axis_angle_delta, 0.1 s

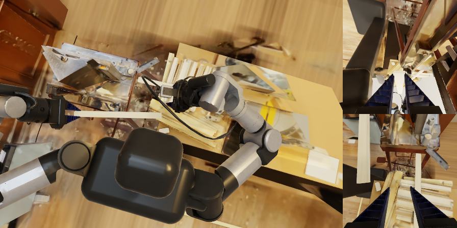R 290 -9 228, -13 57 -81, 99 16 -4, 46. L 132 317 238, 12 -46 -88, 97 25 0, 24. Camera 153 -55 1312, 7 2 -100, 27 -96 0

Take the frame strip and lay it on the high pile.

right position: -2.7 3.2 3.6; rotation: 0.41 -0.38 0.83 3.6; gripper: 5.0
left rotation: 0.31 -0.27 -0.91 0.1; gripper: 0.0
